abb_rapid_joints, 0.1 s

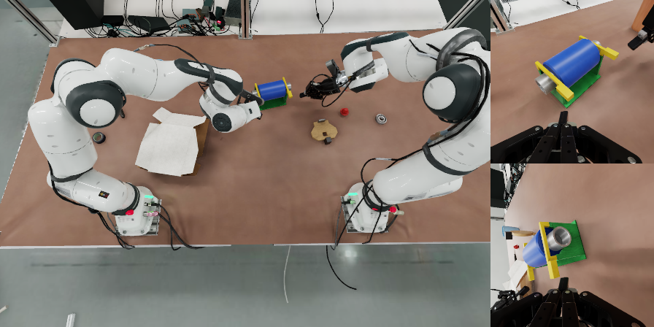R joints 6 14 8 -136 83 136 -49, 487 -263 115, 12 76 -64, -9 -63 -77, 1. L joints -23 30 -33 -117 107 153 -111, 418 -28 114, 59 -36 -72, -52 -85 -1, 0. Camera -151 9 1051, 30 1 -95, -1 -100 -1
T_ROB_R: MoveAbsJ [5.7,13.8,8.0,-135.9,83.3,136.1,-48.5], vmax, fine, tool0;
T_ROB_R: g_MoveTo 1.2;
T_ROB_L: MoveAbsJ [-23.1,30.2,-32.9,-116.9,106.6,152.9,-111.3], vmax, fine, tool0;
T_ROB_L: g_MoveTo 0.0;

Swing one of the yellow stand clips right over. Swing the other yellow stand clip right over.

T_ROB_R: MoveAbsJ [7.1,18.1,9.6,-133.3,86.8,138.5,-50.9], vmax, fine, tool0;
T_ROB_R: g_MoveTo 1.3;
T_ROB_L: MoveAbsJ [-24.4,35.7,-31.6,-112.0,108.3,152.2,-110.7], vmax, fine, tool0;
